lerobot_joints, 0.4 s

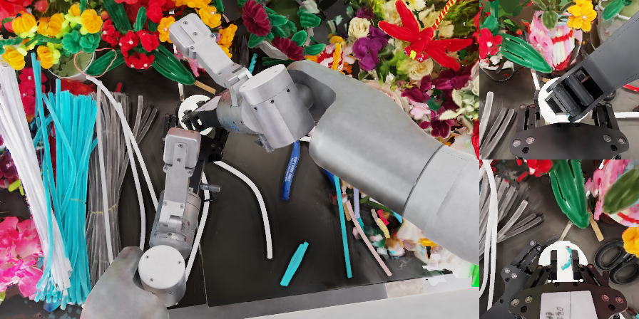R joints 24 9 -59 -66 55 42 -18, 398 58 52, 29 38 -88, 50 -84 -21, 17. L joints 6 6 35 -52 -7 -28 11, 393 57 40, 91 -28 -31, -30 -95 0, 54. Camera 123 35 1035, 19 -3 -98, -14 -99 0
{"right_j1.pos": 24.1, "right_j2.pos": 8.8, "right_j3.pos": -58.9, "right_j4.pos": -66.1, "right_j5.pos": 54.8, "right_j6.pos": 42.5, "right_j7.pos": -18.0, "right_grip.pos": 24, "left_j1.pos": 5.8, "left_j2.pos": 5.6, "left_j3.pos": 35.4, "left_j4.pos": -52.0, "left_j5.pos": -7.5, "left_j6.pos": -28.0, "left_j7.pos": 11.1, "left_grip.pos": 78}

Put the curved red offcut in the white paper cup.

{"right_j1.pos": 22.7, "right_j2.pos": 11.5, "right_j3.pos": -55.2, "right_j4.pos": -76.5, "right_j5.pos": 58.5, "right_j6.pos": 49.5, "right_j7.pos": -24.1, "right_grip.pos": 23, "left_j1.pos": 5.8, "left_j2.pos": 5.6, "left_j3.pos": 35.4, "left_j4.pos": -52.0, "left_j5.pos": -7.5, "left_j6.pos": -28.0, "left_j7.pos": 11.1, "left_grip.pos": 76}
